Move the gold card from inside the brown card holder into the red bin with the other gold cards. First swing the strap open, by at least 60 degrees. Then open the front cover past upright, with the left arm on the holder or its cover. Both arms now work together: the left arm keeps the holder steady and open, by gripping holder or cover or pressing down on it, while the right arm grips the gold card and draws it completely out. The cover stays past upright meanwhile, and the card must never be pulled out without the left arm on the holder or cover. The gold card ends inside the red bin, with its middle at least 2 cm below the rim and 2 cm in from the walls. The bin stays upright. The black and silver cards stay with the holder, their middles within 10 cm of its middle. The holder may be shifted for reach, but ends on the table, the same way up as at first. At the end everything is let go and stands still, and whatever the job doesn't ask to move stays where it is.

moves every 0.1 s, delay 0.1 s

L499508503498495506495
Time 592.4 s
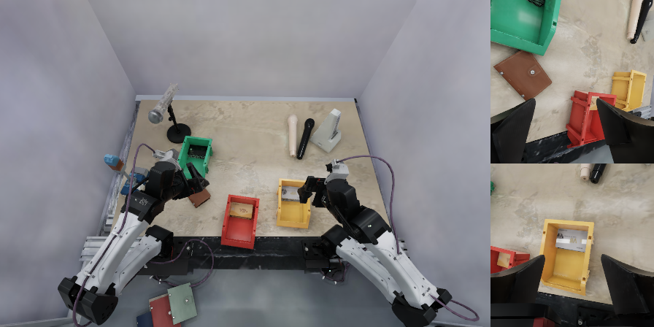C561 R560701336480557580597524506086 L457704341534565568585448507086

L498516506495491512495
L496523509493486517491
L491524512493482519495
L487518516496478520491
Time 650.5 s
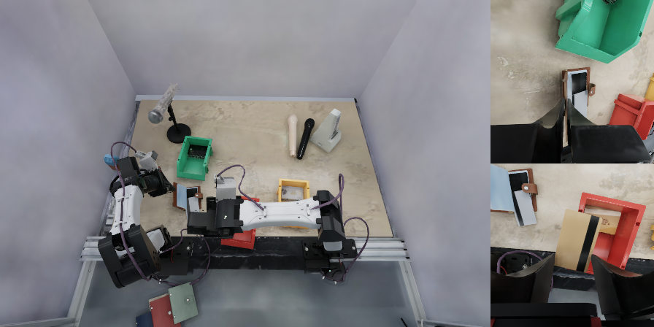C561 R484705313492579561600505506056 L430725346535577554587452512002

R530515490494508492500 L502502497
R529514490494507492500 L501502497
R527514490494506492500 L501502497
R525514490494505492500 L502502497
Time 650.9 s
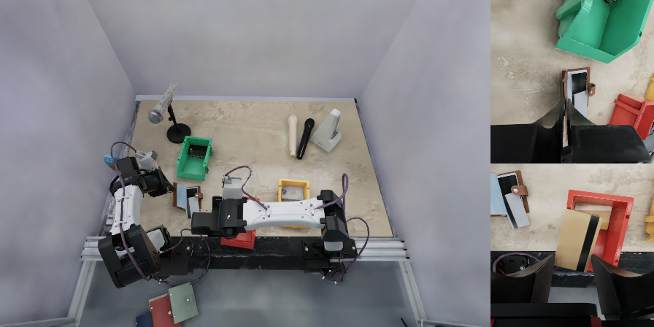C561 R488705313497580559600506498056 L430725346535577554587452512002

R525514491494504492500 L502502497
R525514491494504492500 L502502497
R524514491495504492500 L501502497
R520514492495503492500 L502502497
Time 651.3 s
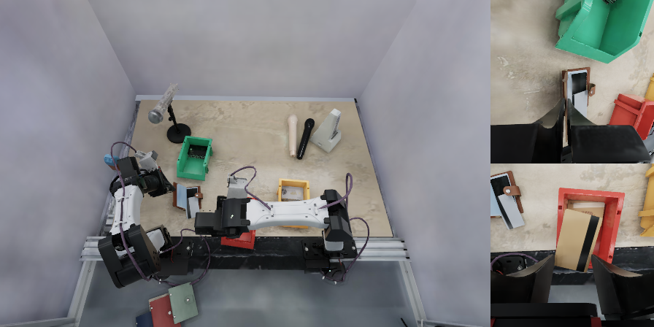C561 R491704312499582558600506494056 L430725346535577554587452512002

R517515493496502492500 L502502497
R515516493496501492500 L502502497
R515516493496500492500 L501502497
R515516493496500492500 L501502497
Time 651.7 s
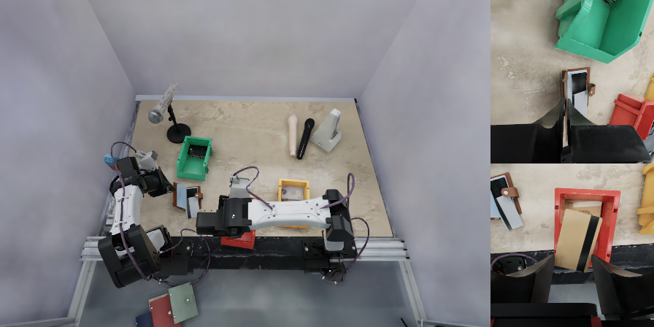C561 R493704312500582557599506492056 L430725346535577554587452512002

R513513494496500493500 L502502497
R507507495497500495500 L502502497
R503504497499500497500 L501502497
R501503499 L502502497
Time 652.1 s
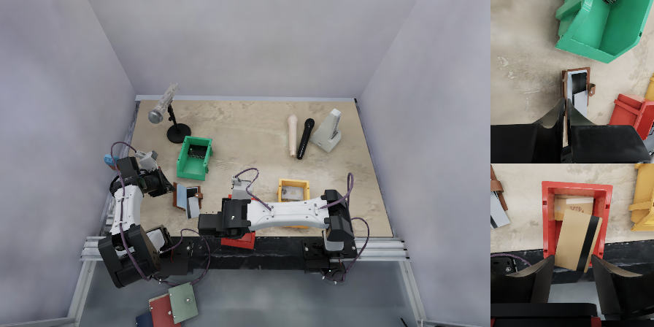C561 R496707310505584554600499491056 L430725346535577554587452512002

R499502500 L502502497
R498502501 L502502497
R498502501 L502502497
R498502501 L502502497
R498502501 L502502497
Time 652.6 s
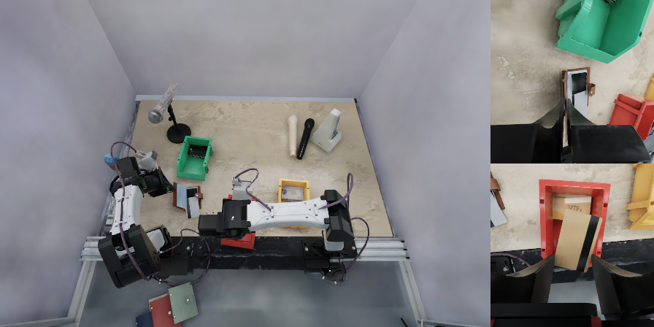C561 R497707310506584554600499491056 L430725346535577554587452512002

R498501501 L502502497
R498499501 L501502497
R498499501 L502502497
R498498501 L502502497
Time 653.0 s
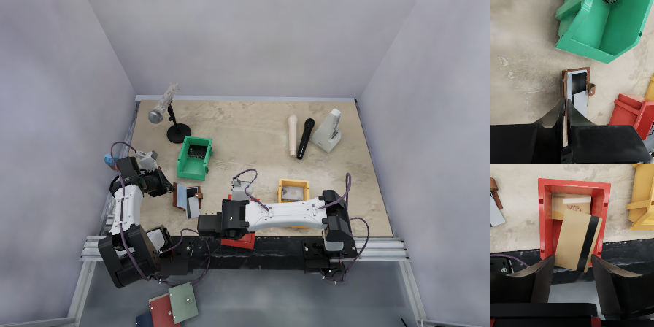C561 R497708310507584554600498491056 L430725346535577554587452512002

R498498501 L502502497
R498509511498501501500 L502502497498500500517
R498519521496502502500 L501502497498500500517
R498531524494502502500 L501501496498499500529
R500540523492501501500 L496493500501498501516
R498540515492499502500 L492486499503498502513
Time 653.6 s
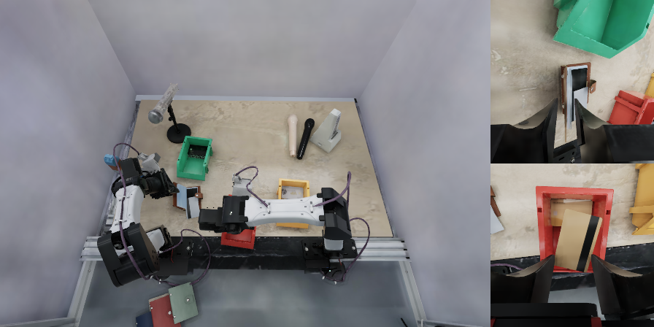C561 R497713314508585552599497488056 L431727344537578550586451513026

R495539508492497503500 L490481496503498502500
R494534504493497504500 L489470494504499502500
R494530502495498503500 L489460493505500502500
R494521502497498503500 L492453495506502502500
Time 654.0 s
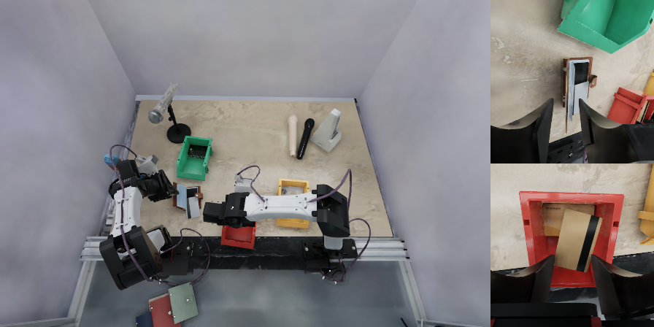C561 R498723317508588547599497489056 L430725341536579549586451516034

R496514501498498502500 L497453494505502502500
R498509501498499501514 L500465495504503501500
R500507501498499501508 L501477497503502501500
R501506501498499500505 L500485499503502501500
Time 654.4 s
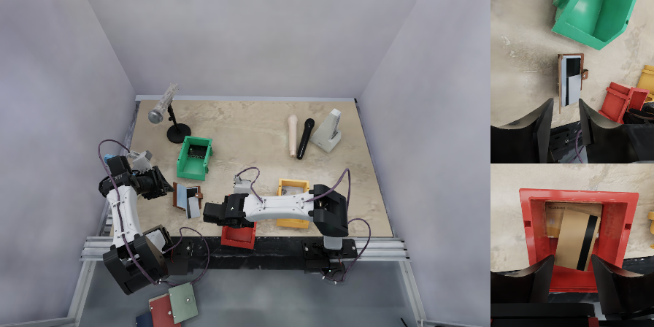C561 R496726317506588547599499489062 L429715339535579551586451515034

R501506501 L498487502504501502500
R502505501 L497486504505501502500
R502504502 L496486506506501503500
R501502501 L496487506506501502500
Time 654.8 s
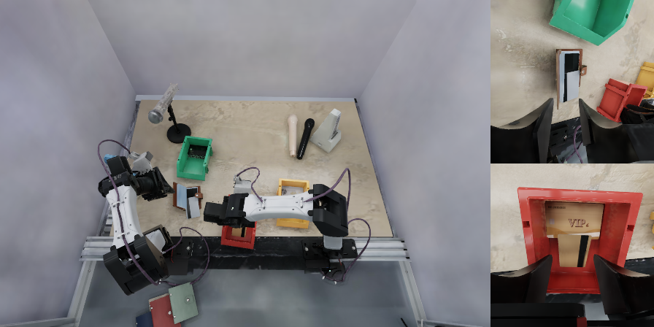C561 R497727317506589545599498490063 L429714338536579550586451515034

R500495500 L497491505505500502500
R500489499 L498496502
R500476496503500500500
R498465493505500500500
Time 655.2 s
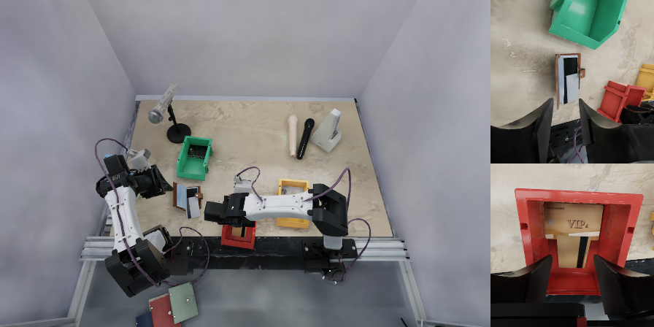C561 R497727317506589545599498490063 L428712339535577553587452512034

R497461492506500500500
R498461492507501501500
R502465493508501499500
R505468495508502499500
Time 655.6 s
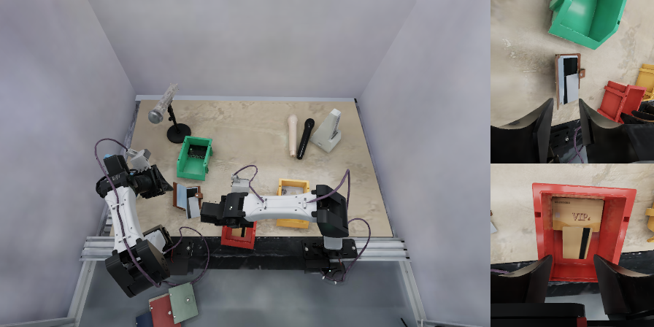C561 R495720315505589546600498491063 L428712339535577553587452512034

R503469497508502500500
R503473498507502500500
R504476499507502500500
R503477499507501500500
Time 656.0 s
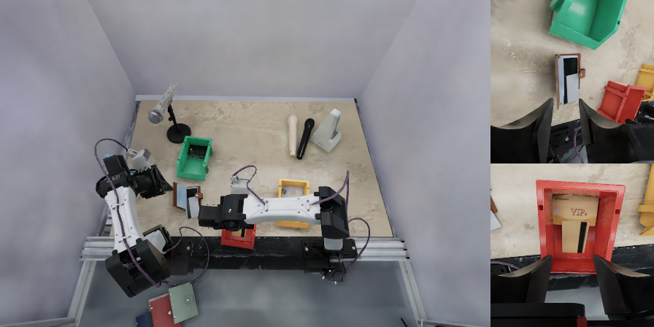C561 R495715313506587548600498491063 L428712339535577553587452512034

R502478499507501500500
R501477499507501500500
R501479500506501501500
R501484501506501500500
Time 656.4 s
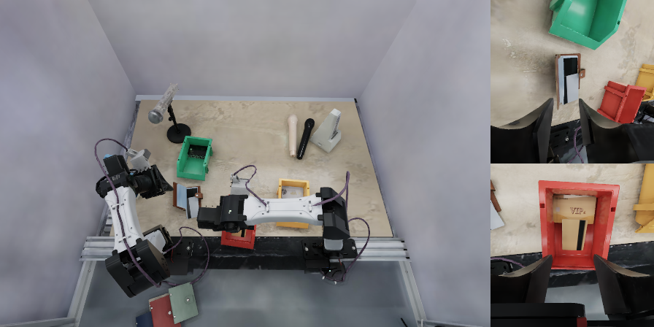C561 R495711312506586550600498491063 L428712339535577553587452512034

R502488501505501500500
R501488501505501500500
R500489501505501501500
R500489502505501501500
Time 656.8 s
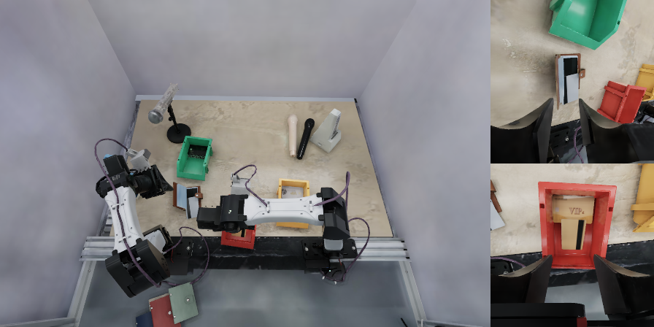C561 R495710312507586551599498490063 L428712339535577553587452512034

R500491501505501501500
R501494502503501500500
R501496502
R501499501
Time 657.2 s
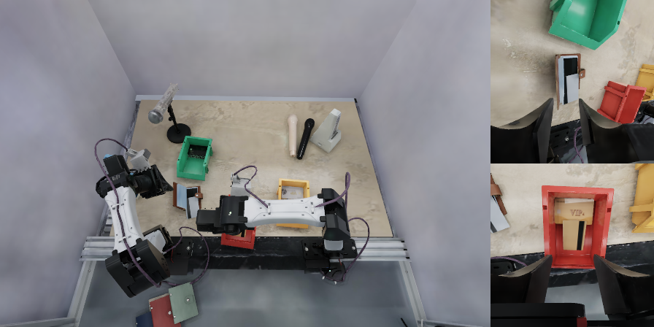C561 R495708312507584554599499489063 L428712340535577553587452512034

hold
hold
hold
hold
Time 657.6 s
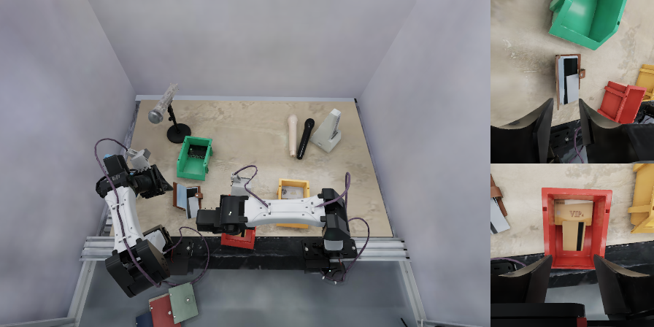C561 R495708313507584554599499489063 L428712340535577553587452512034

hold
hold
hold
hold
